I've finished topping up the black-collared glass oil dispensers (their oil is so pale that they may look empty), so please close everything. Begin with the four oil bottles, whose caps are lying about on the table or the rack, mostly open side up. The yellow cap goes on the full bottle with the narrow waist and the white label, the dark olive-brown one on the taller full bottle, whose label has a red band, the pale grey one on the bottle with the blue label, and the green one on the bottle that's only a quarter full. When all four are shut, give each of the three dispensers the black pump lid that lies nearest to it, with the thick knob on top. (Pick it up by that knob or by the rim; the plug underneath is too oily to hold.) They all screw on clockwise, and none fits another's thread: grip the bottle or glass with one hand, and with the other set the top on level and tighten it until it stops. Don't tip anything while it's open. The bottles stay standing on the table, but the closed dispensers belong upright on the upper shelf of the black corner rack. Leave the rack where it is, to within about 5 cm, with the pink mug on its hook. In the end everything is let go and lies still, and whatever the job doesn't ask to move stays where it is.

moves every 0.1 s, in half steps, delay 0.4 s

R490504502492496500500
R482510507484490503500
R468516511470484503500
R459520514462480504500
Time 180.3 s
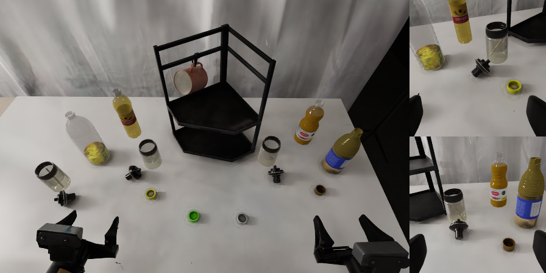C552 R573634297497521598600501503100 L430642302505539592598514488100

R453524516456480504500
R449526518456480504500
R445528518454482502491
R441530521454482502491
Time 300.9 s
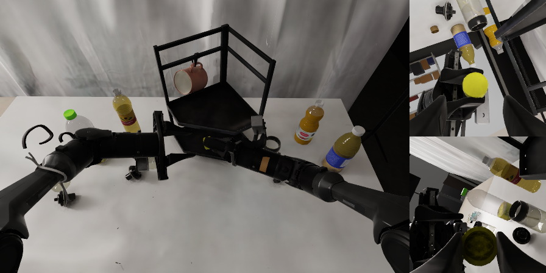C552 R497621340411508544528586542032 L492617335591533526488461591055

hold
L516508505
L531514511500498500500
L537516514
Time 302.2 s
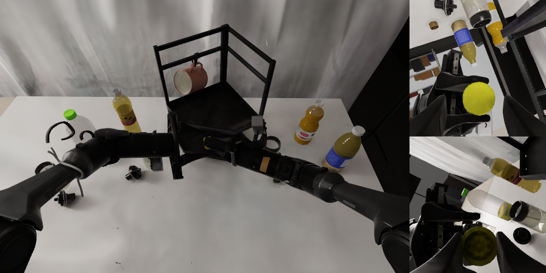C552 R497620340411508544528586542032 L501620337592532525488463592055

L502504506
L498502506502498502495
L498502506502498502495
L498502504502498502494
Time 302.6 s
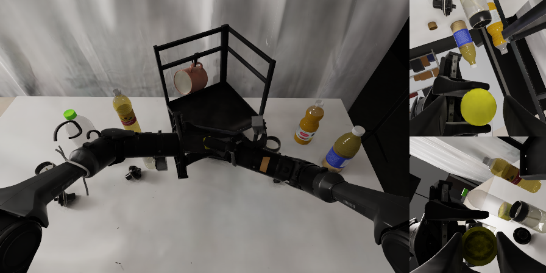C552 R497620340411508544528586542032 L504621337592532525488463592055

L498502504502498502494
L498502504502498502494
L498500502502500502494
L500500500502500500494
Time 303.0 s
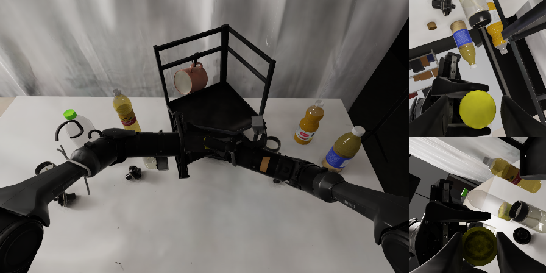C552 R497620340411508544528586542032 L504621338591532525488463592050

L500500500502500500494
L500500500502500500494
L500502498500500500494
L500502498500500500494
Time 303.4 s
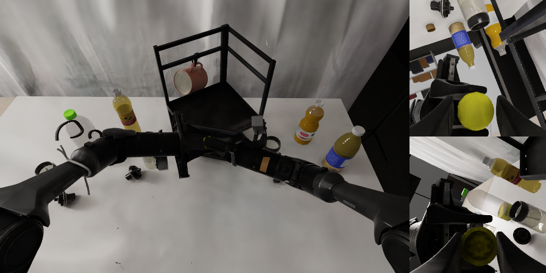C552 R497620340411508544528586542032 L504621338591532526487462592041

L498502500498500500494
L498502500498500500494
L498500500498500500495
L498500500498500500495
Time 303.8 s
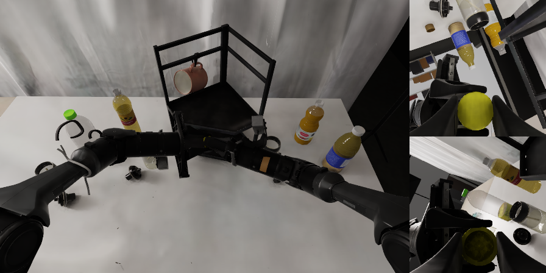C552 R498620340411508544528586542032 L504621338591532526488461591033

L500500500498500500507
L500500498
hold
hold
R500502500500500500519
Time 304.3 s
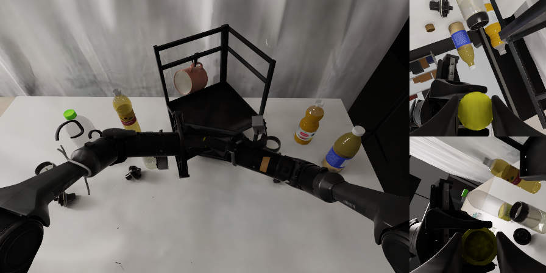C552 R498620340411508544528586542032 L504621338591532526488461591032

R500500500500500500519
R500500500500500500511
hold
hold
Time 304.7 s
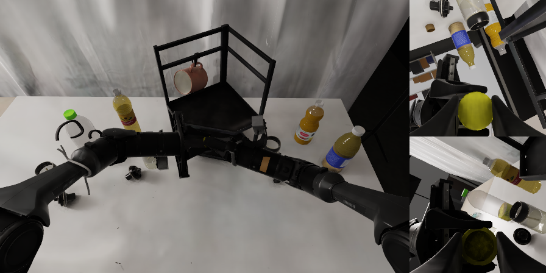C552 R498620340411508544528586542035 L504621338591532526488461591032

hold
R516498499
R530494497
R554494498502502500500
R570494501502506500500
R575504513508514500500 L500500498508504506500
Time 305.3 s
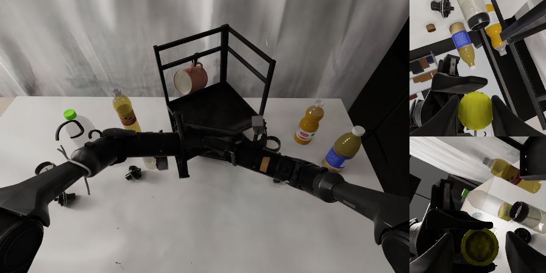C552 R498620340411508544528586542049 L504621338591532526487462592032

R573514523514522497500 L502500496515508513500
R570524533520530493500 L502500496523514523500
R570528541524536491500 L502500494531516531500
R568530545524540489500 L502500494536518534500
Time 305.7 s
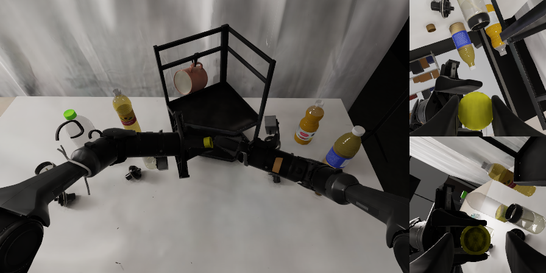C552 R506620340412507546530585543049 L504621338591532526488462592032

R566536545521542487500 L502498494536518534500
R566538545517542485500 L502496496538520534500
R566536543515544485500 L500496496538520534500
R564534541511544483509 L500496496538520534500
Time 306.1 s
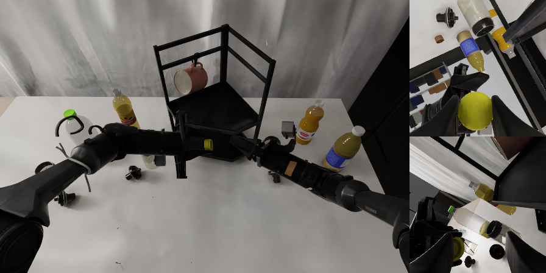C552 R517623344420505559540579547049 L504623337589541522500452588032

R562532539511544483509 L500496498538520534500
R560530535509544484509 L500496498538518534500
R560532535507544482506 L500494500538518534500
R560530533505544482508 L500492500539518532500
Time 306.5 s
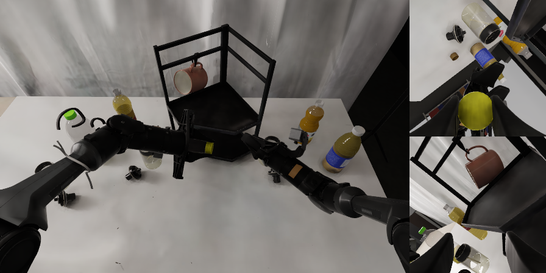C552 R527627351435504576557569545051 L504624335583553519521439576032

R562528533503544482506 L498492502539518532500
R561528531501542480508 L498490502539520530500
R563528531499542478506 L500490504539520530500
R563528531495542478508 L502488504539520530500
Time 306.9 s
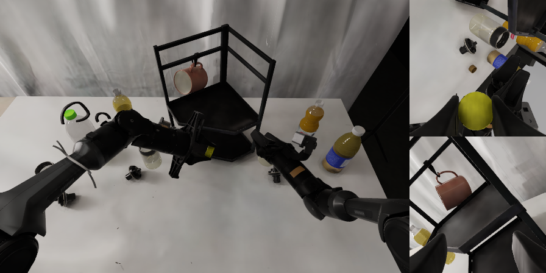C552 R537631356456504590573560533063 L504625333574565519543433560032

R564526533493542478506 L502488506539520530500
R564526535489542476509 L502486506539520530500
R564526535485540477506 L502484506539520528500
R566526535479538479509 L502484506539522528500
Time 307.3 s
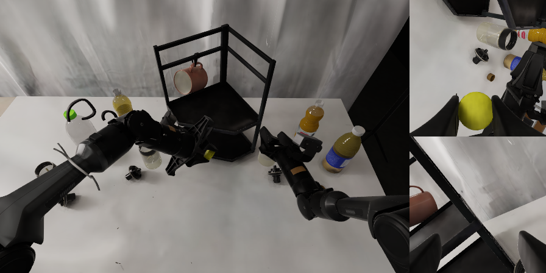C552 R548634361478506597585550516073 L503626332564574523562433541032

R568526535477538481507 L502482506539522528500
R568524535475536483505 L504482506541522528500
R572524537473536483500 L504482506541522528500
R574524537471536485500 L504482508541524528500
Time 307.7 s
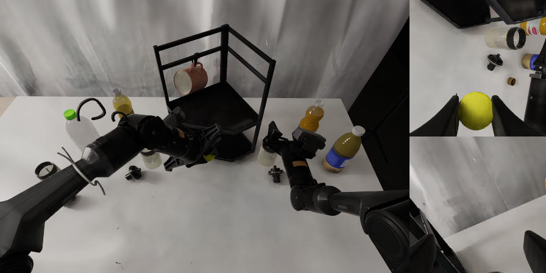C552 R559636366502511599592539494084 L502627332553580528578441520032

R578526537471536487500 L504482506539524528500
R574534537469534487500 L506482506537524528500
R568540537467530485500 L508482504537524528500
R552552534467524485500 L506484504535522526500
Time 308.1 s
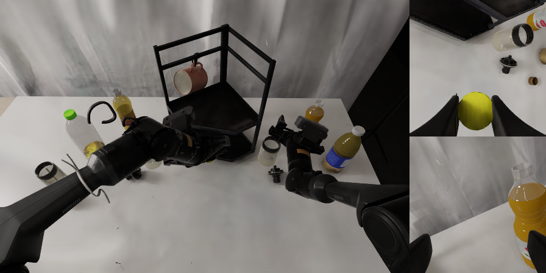C552 R570638371523521595592527472090 L502627332542583537589455498032

R537556528471518487500 L506486502531520523500
R525554523478514491500 L504488502525518519500
R515538515486508495500 L504490500516512509500
R513530513492504498500 L504492500514510507500
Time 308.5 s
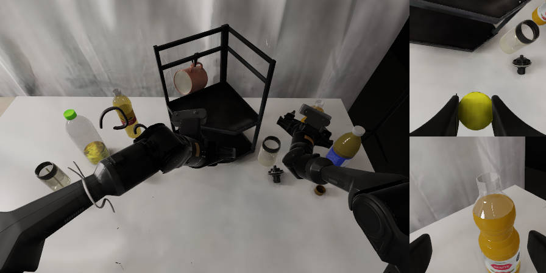C552 R581641377542531585587513452090 L502626332533582546594474478032

R513526513494504500500 L506494498514510507500
R513526513 L506492500514510507500
R511526514496502500500 L508492500512508505500
R511524512 L506490500512508505500
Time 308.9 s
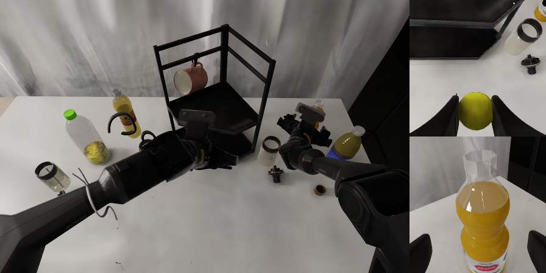C552 R585648379550538578584501446090 L501625333529580553594487468032

R509522512498502500500 L506492498510508506500
R509520514 L506494498510508506500
R507518514 L506494498508506504500
R506512510 L504496498506504502500
